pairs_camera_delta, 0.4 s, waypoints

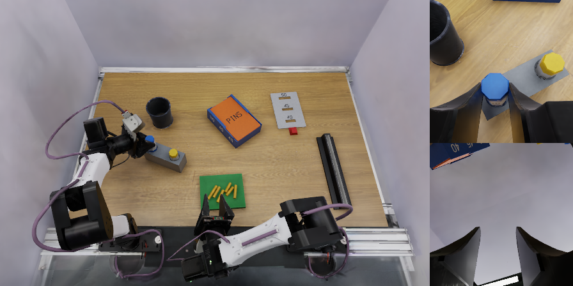R -5 170 844, -18 -64 74, -94 -11 -33, 45. L -227 -8 988, 72 -33 61, 64 66 -39, 30. Camera 979, -1 -49 -87

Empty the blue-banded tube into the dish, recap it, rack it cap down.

R: position x=+0 y=+0 z=+0 rotation rx=+0.0 ry=+0.0 rz=+0.0 grip=+1 | L: position x=+0 y=+18 z=+20 rotation rx=-1.6 ry=-0.2 rz=-1.1 grip=-30
